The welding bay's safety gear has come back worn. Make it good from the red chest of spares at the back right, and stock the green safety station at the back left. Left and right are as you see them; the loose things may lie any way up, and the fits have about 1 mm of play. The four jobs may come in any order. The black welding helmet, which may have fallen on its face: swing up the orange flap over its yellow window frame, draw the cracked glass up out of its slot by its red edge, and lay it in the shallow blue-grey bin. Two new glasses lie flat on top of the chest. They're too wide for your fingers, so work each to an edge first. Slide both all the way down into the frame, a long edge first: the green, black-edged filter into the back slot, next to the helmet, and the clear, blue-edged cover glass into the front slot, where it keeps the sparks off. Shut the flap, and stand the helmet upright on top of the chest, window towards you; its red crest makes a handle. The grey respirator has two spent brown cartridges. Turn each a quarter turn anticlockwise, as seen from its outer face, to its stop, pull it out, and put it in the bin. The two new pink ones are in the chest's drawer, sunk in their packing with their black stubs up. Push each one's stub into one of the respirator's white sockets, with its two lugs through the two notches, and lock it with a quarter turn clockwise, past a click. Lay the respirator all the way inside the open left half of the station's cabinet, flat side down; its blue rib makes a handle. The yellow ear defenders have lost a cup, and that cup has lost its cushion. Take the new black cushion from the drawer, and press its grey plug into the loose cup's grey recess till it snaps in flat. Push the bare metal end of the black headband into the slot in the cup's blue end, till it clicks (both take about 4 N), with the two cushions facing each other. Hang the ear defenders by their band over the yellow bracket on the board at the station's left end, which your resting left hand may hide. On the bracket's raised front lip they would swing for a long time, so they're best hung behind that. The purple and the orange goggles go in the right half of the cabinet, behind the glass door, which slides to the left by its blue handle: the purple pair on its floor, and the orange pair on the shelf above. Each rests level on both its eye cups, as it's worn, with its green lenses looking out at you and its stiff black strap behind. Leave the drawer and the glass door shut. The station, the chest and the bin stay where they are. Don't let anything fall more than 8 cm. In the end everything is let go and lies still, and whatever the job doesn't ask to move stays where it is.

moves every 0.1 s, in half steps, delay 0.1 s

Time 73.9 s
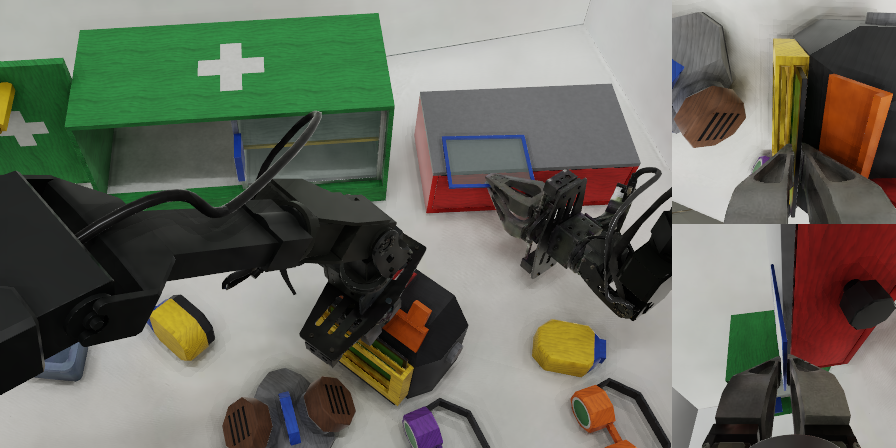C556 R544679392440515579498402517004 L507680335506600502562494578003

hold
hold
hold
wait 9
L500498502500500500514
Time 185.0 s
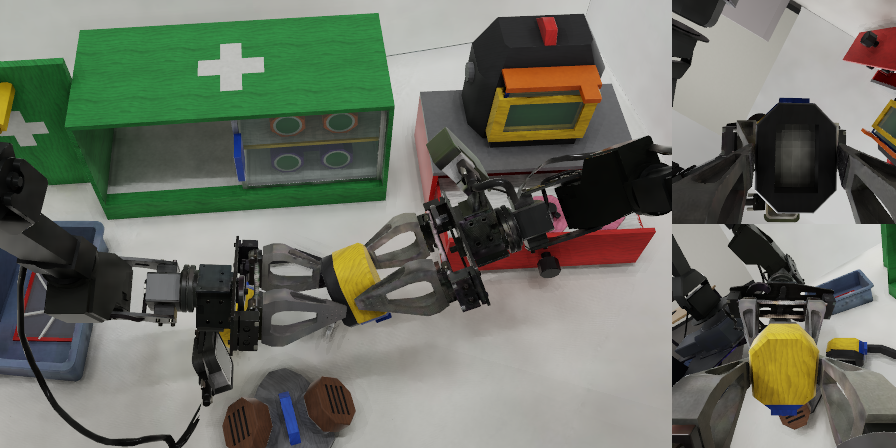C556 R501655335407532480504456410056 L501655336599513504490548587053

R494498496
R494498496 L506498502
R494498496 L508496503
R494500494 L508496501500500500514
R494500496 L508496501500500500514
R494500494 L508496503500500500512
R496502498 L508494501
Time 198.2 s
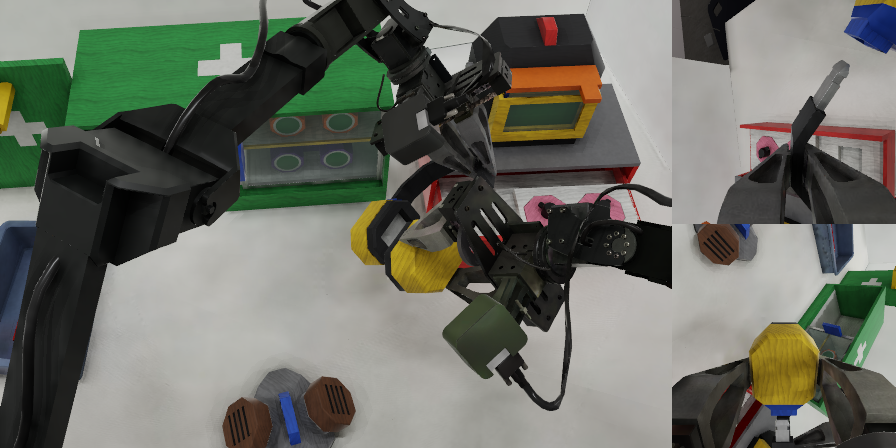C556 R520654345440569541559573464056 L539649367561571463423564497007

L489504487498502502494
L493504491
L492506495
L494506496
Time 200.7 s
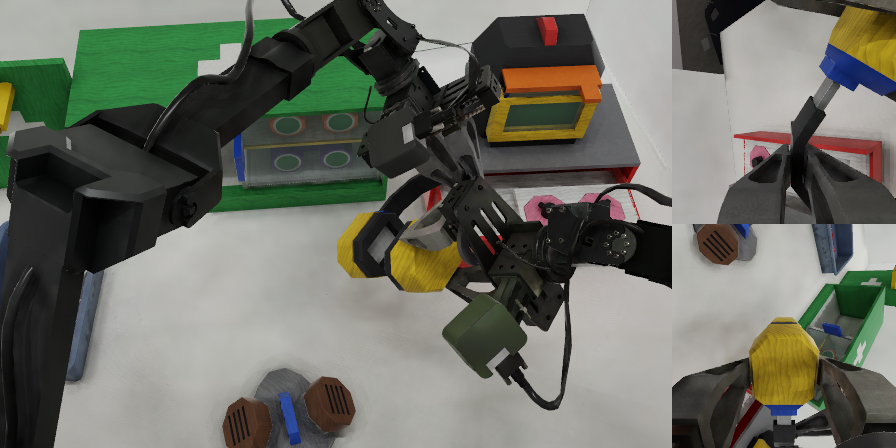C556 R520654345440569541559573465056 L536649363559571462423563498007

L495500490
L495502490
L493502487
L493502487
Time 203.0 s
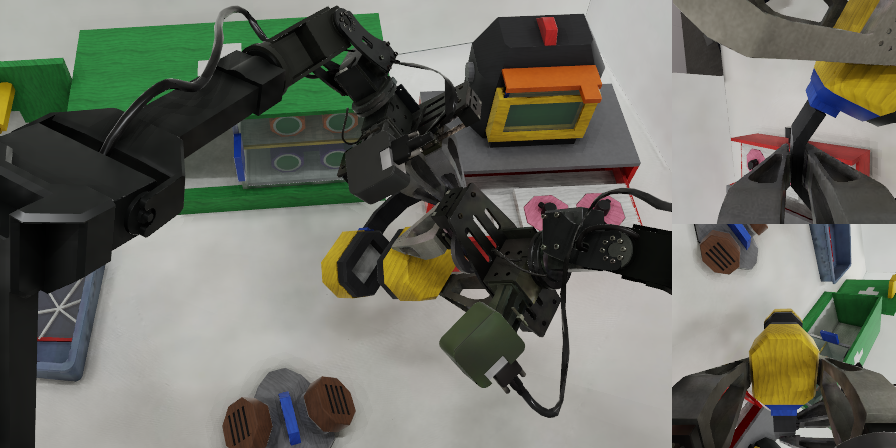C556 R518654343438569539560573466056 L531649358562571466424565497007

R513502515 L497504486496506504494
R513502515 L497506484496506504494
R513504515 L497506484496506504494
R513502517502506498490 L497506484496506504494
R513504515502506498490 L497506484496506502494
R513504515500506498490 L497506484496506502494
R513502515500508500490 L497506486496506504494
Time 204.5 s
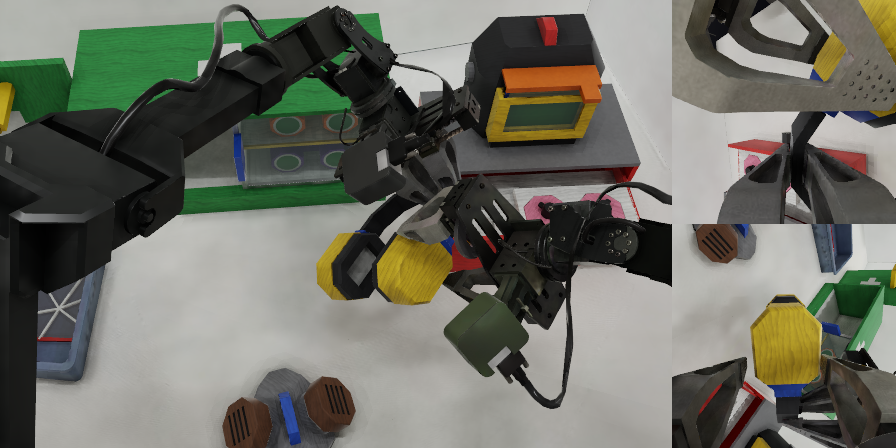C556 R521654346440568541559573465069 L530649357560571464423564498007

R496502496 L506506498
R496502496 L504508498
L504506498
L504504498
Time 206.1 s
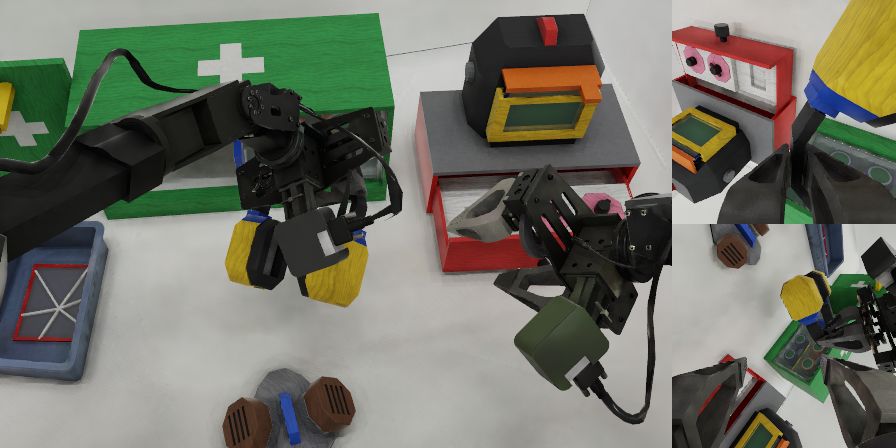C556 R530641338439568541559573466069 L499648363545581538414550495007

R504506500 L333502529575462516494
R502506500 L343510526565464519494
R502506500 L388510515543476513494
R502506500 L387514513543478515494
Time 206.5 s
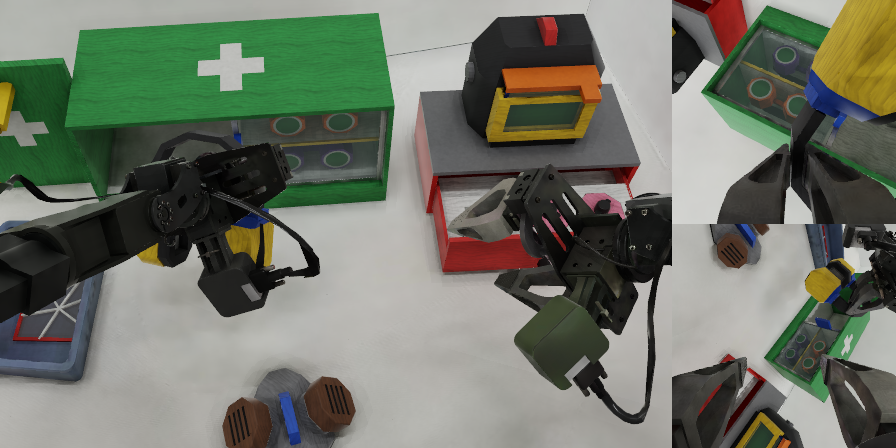C556 R531641338440568541559573466069 L474647368526561575411546494007

R502504500 L371518514548478524494
L344520520552472524494
L338530517546470522494
L342534514541472513494
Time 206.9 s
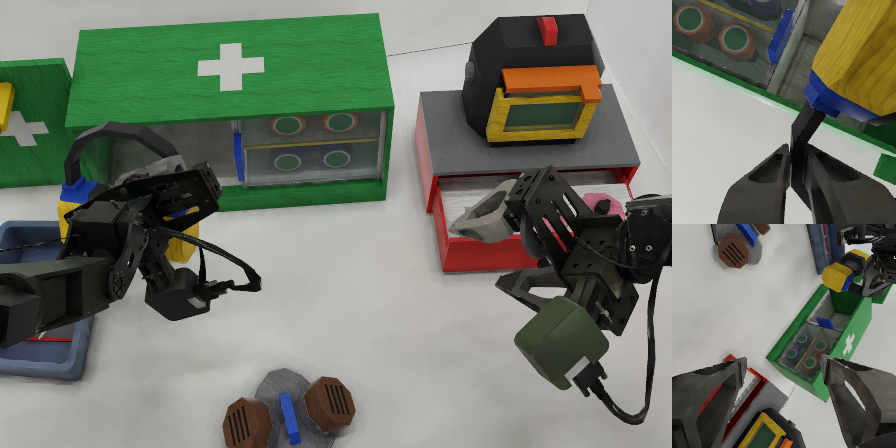C556 R531641338440569541559573465069 L450649372507537593408537492007

L349532512540474507494
L355532509540480499494
L365532505541484491494
L393524504535490489494
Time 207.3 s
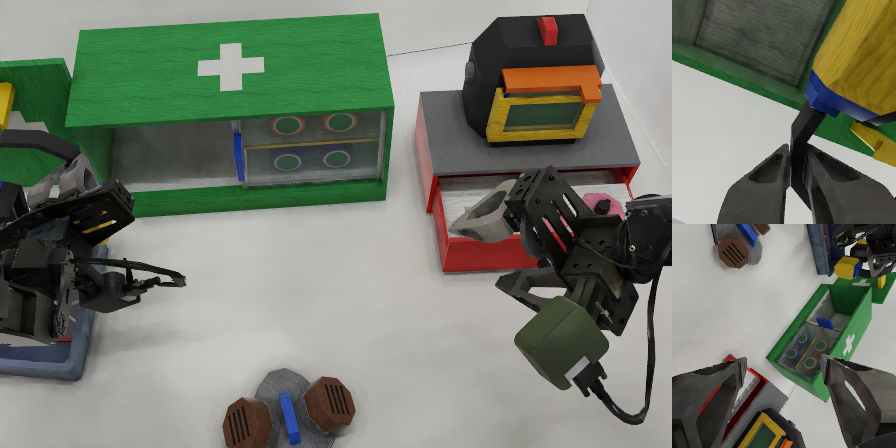C556 R531641338440569541559573465069 L424654376492514599409540487007

L421514504531496490494
L464508501518500495494
L488504497508502499494
L500504496
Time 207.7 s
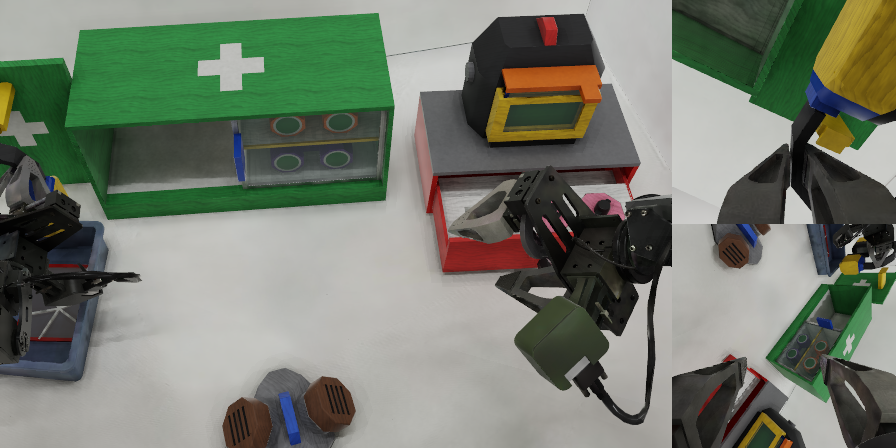C556 R531641338440569541559573465069 L414655377489501599411545489007

L502502496
L500504494
L500502494
L498502494
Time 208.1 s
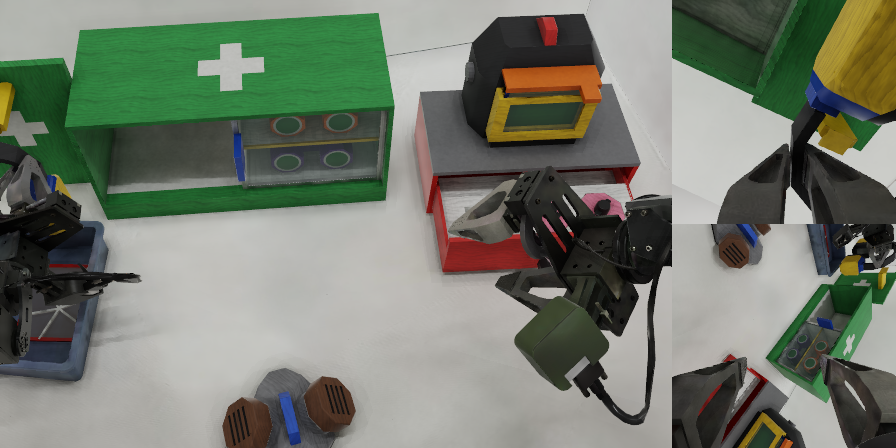C556 R531642338440569541559573465069 L415655377490501599411545491007

L498502496
L498504496
L500504496
L500502496
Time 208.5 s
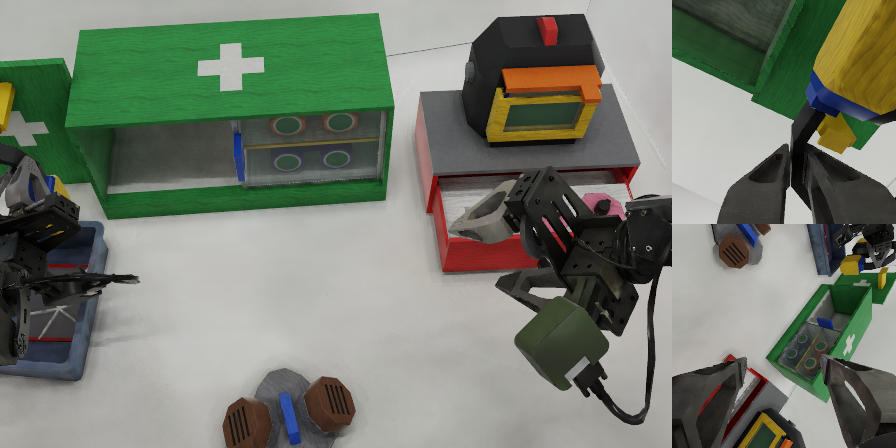C556 R531642338440569541559573465069 L414656377490501599411545491007

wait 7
L500500528
L499498558
L498498578
L504496579
L503496568
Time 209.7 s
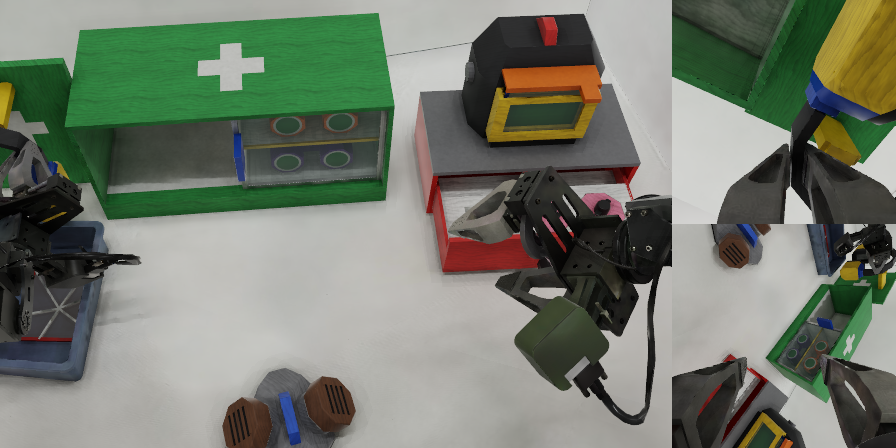C556 R531642338440569541559573465069 L413656386489502599411545490007

L499498558
L500500548
L501500542
L501498536
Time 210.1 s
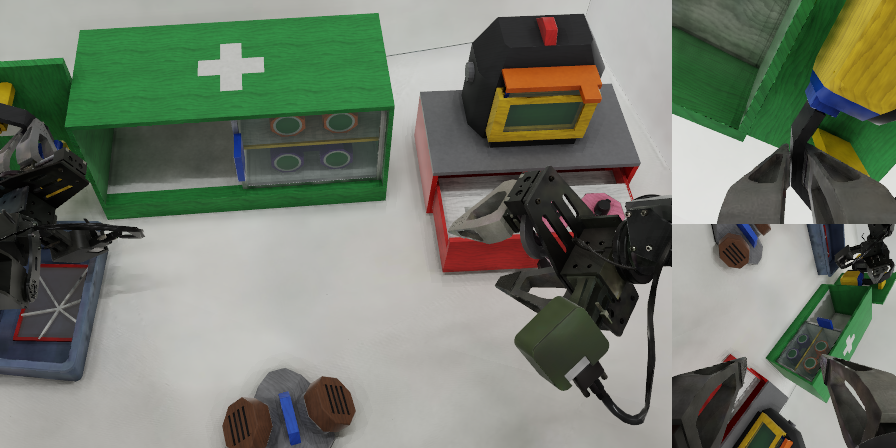C556 R531642338440569541559573465069 L413658393489502599411545489007

L504496528
L504498522
L505502518
L507504517
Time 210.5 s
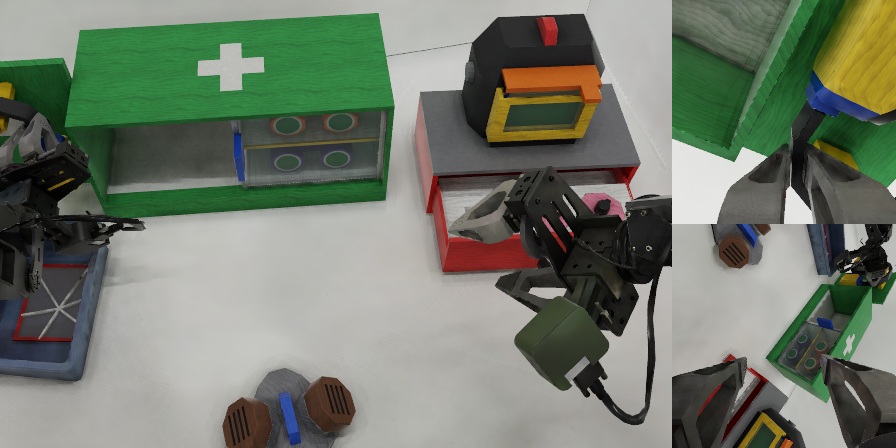C556 R531642338440569541559573465069 L412659396489503599412545489007

L505502516
L507500517
L505500514
L503498512
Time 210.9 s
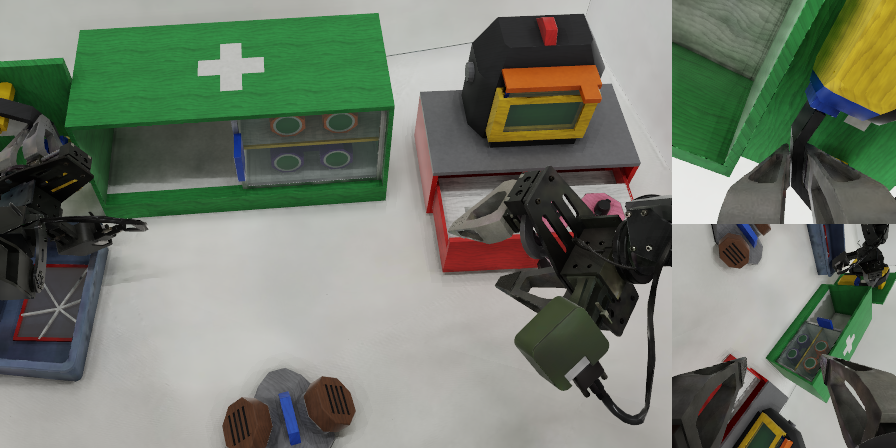C556 R531642338440569541559573465069 L413660397490502599412546490007

L503498510
L503498510
L503498510
L503496508500502500514
L503498508500502500512
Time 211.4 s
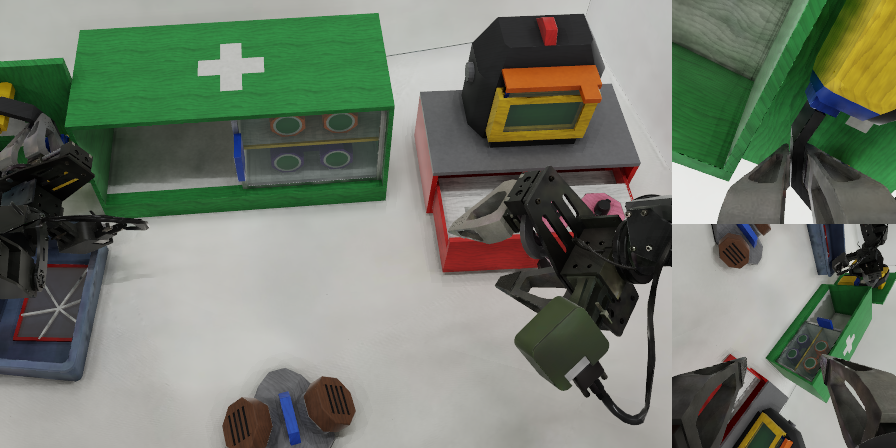C556 R531642338440569541559573465069 L413661397490501599412546490009

L502498504500500500509
L504498502
L504498500
hold
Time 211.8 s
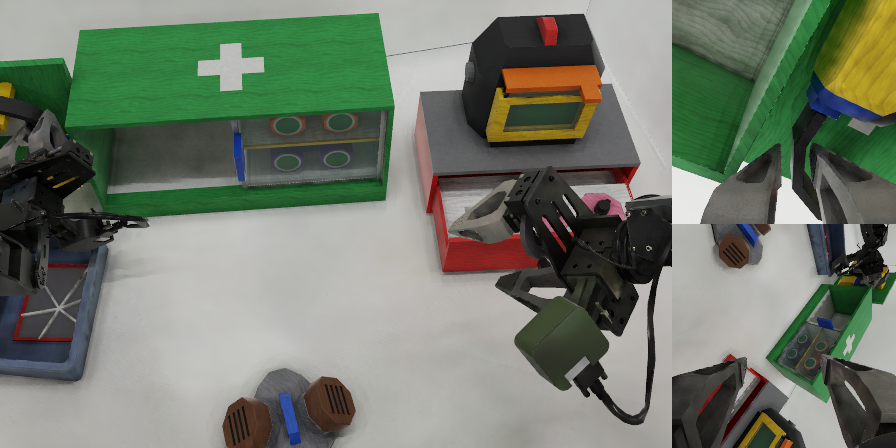C556 R531642338440569541559573465069 L413660398490501599411545490017

hold
hold
hold
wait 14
R509490515496510506489 L500500478
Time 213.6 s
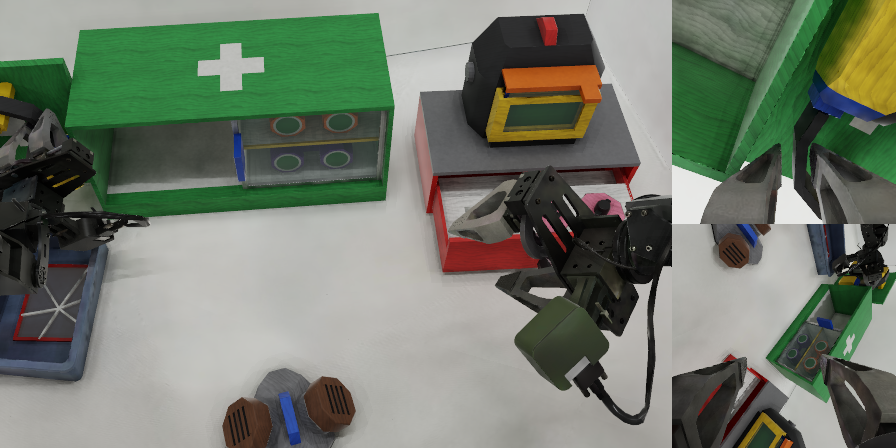C556 R531642338440569541559573465069 L413660398490501599411545490017

R520478532491522509489 L500504452
R530468549487532513479 L502502424
R533458559485536517484 L502502404
R535456561484536519477 L524508396484502501500
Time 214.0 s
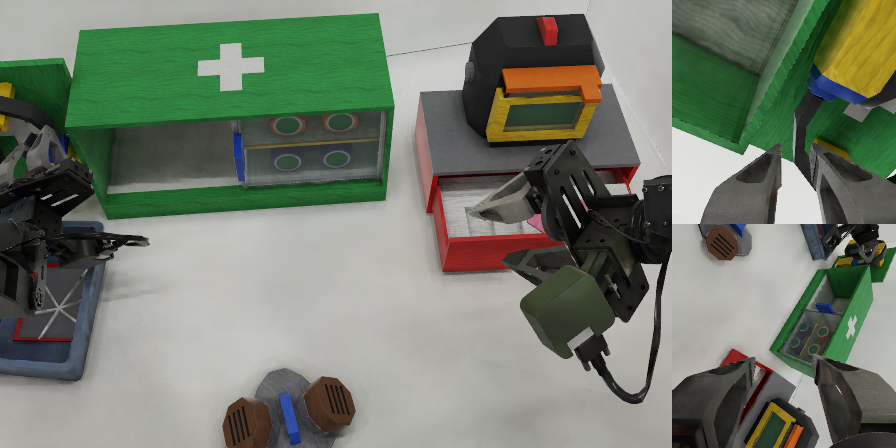C556 R536638344442568545548573452045 L414660387490501600412546491017

R533458561484536521484 L548516395466508499500
R528462550486530519484 L581524410448516502509
R521468542487524515491 L600532424438522503509
R512478525493514509495 L616536431433530507511
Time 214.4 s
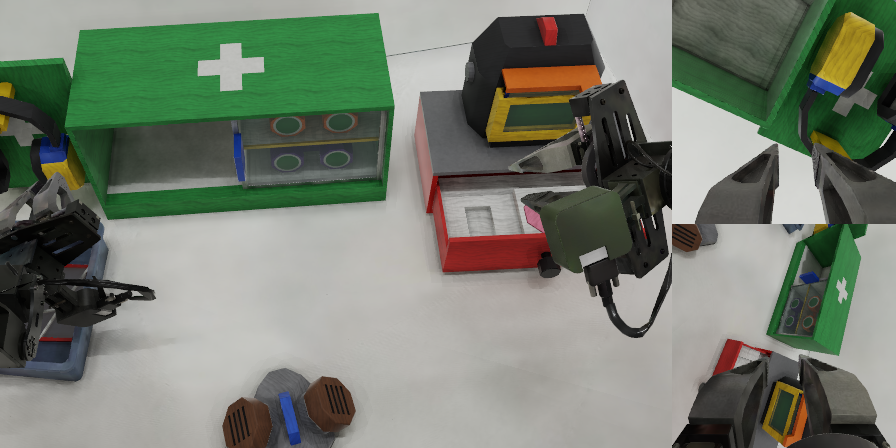C556 R541632353445566550530572438023 L425661372497525597410542486025

R503488512498506504500 L616540433435532509507
R498492504 L610542430435532513510
R498494502 L612544429436534517507
R496494502 L598540433442532518508
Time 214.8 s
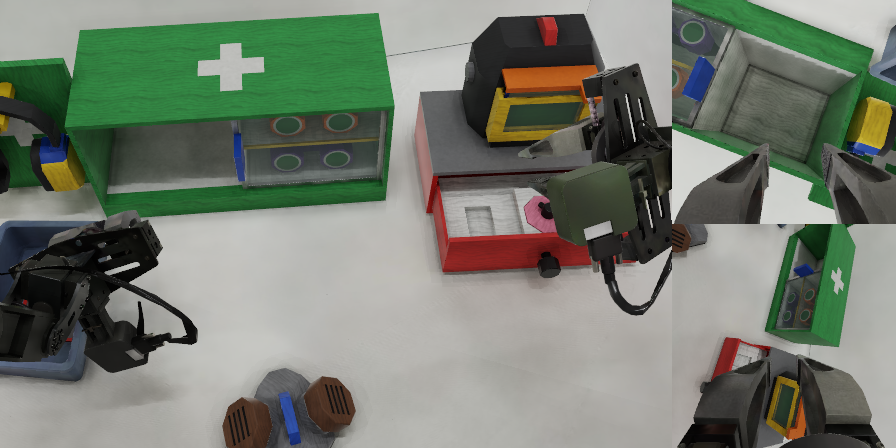C556 R542631354445566551527572436022 L446666360512559580405531491036

R496494502 L584534446448528518505
R496496502 L588532449443530532510
L569524461456528527508
L592526449444536530505
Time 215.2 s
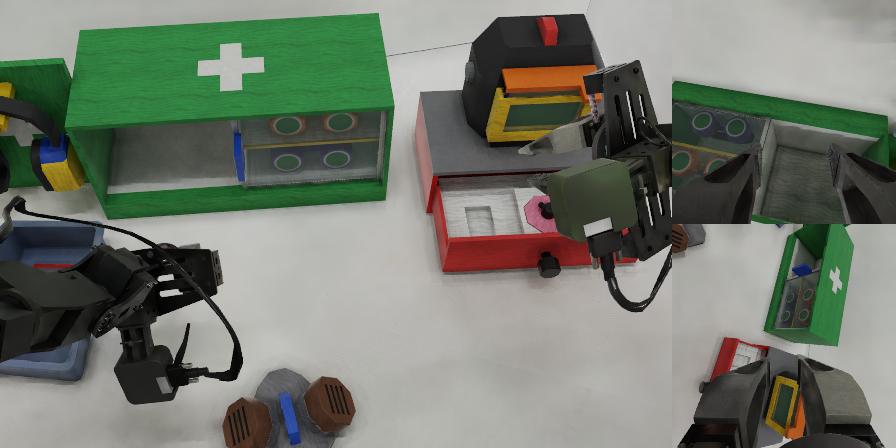C556 R542631355445566551527572436022 L462671350515582555401515503047

L595528445435532537507
L614532433426538548506
L609530434431536559509
L601528436435534567507
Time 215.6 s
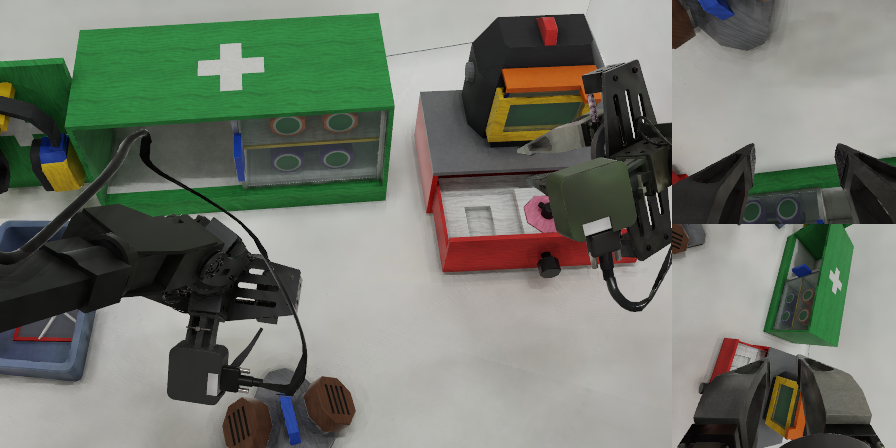C556 R542631354445566551527572436022 L479675340499599517402495521055

L597530437440530574510
L593530439444528580507
L586540447454522577507
L576552450460518573505
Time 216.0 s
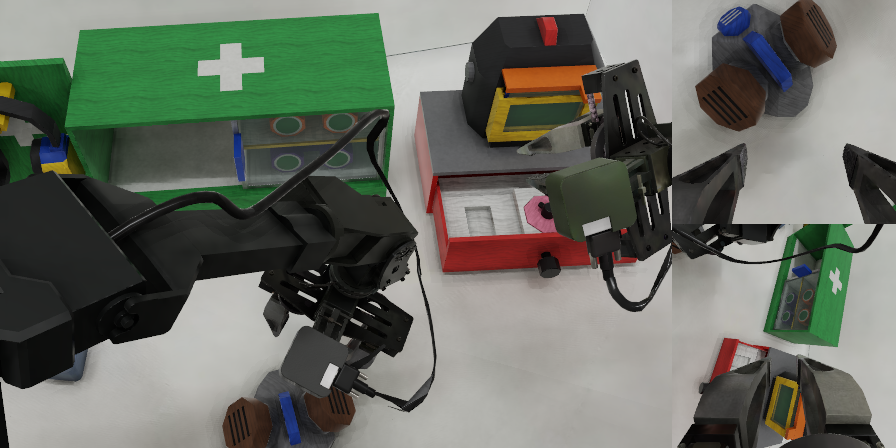C556 R542631355445566551527572436022 L496680329456589488417465544065

L557548464472512556505
L540540473478510544500
L523522488488506525500
L508510495495504512500
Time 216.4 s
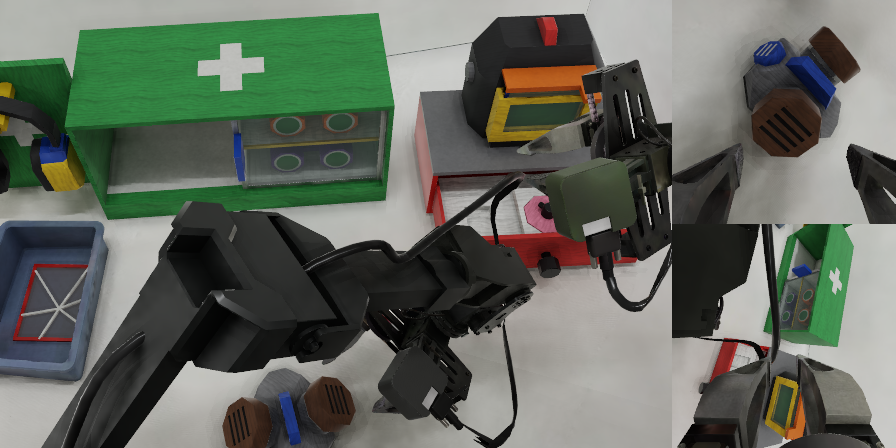C556 R542631355445566551527572436022 L504687324433572480432451554069

hold
hold
hold
hold
hold
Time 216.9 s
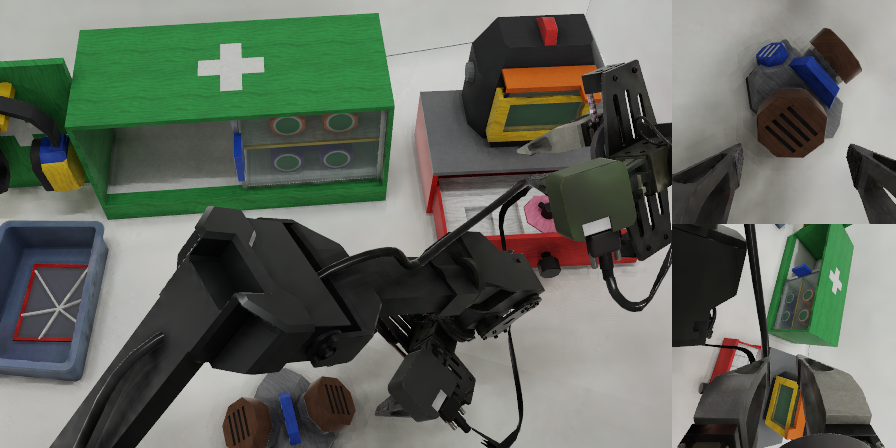C556 R542631355445566551527572436022 L504687324432571481432450554069

hold
hold
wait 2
L488514497
L478522496
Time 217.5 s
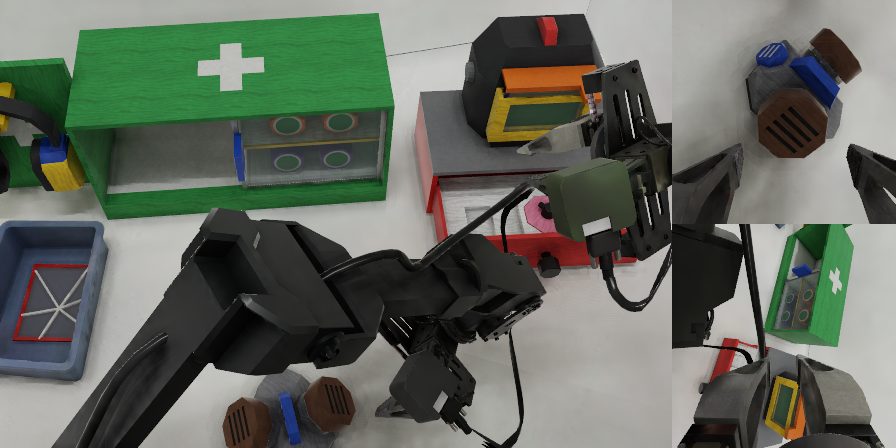C556 R542631355445566551527572436022 L505688324432571481433450554069

L470528494
L470524494
L472520494
L474518496
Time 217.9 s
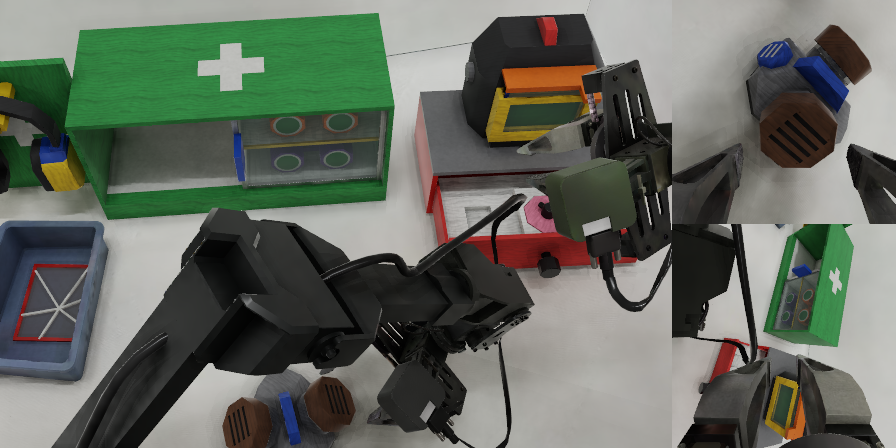C556 R542631355445566551527572436022 L502692323432571482433450555069

L476514496
L476514498498496502500
L478512496
L478512496
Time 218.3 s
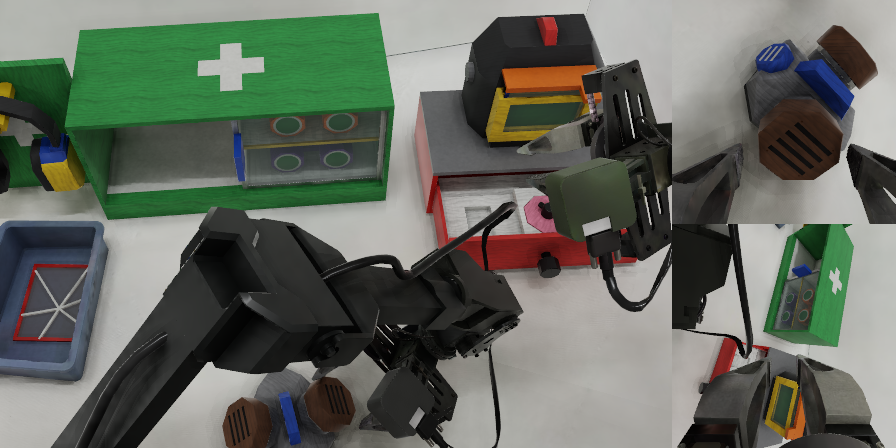C556 R542631355445566551527572436022 L500693322432571482433451555069

L478514496
L480510498
L482508499
L484504499
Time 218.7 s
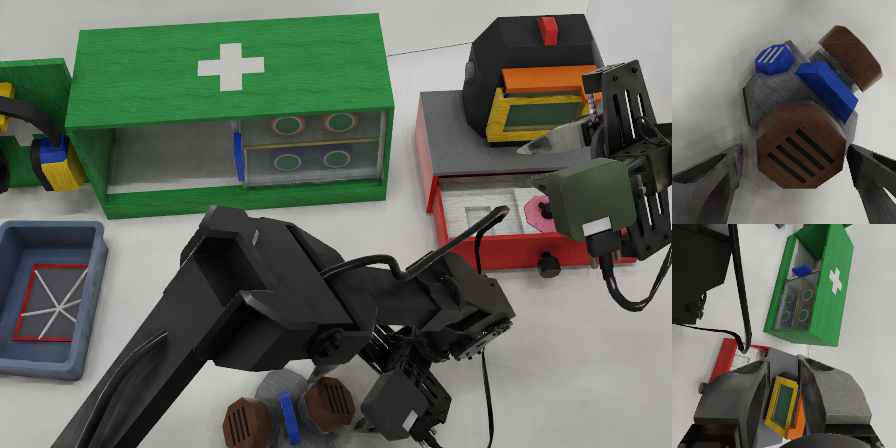C556 R542631355445566551527572436022 L499695322432571482433451556069

L486504499
L488504499
L486502499
L490502499
